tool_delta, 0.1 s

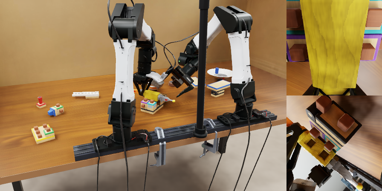R 125 431 1072, -69 53 -49, 70 65 -29, 95. L -4 442 1052, -6 100 3, -53 -1 -85, 30. Camera 517, 0 40 92, 100 1 0

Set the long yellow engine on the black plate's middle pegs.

R500500500500500500501 L500500491501501500470
